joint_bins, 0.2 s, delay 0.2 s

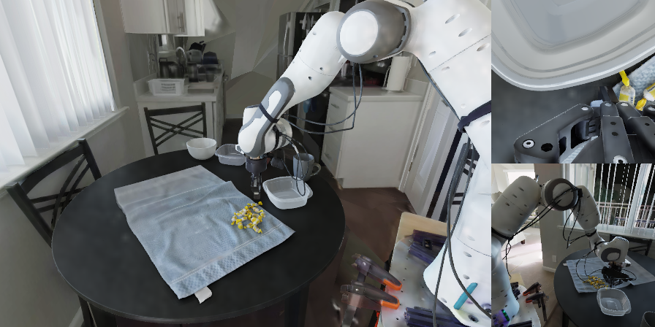R joints -7 42 -5 -106 6 147 -42, 606 -141 31, -3 -1 -100, -44 90 1, 0. Camera 170 598 567, 50 -76 -42, -83 -55 0

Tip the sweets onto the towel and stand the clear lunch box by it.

128 129 128 129 128 126 129 0
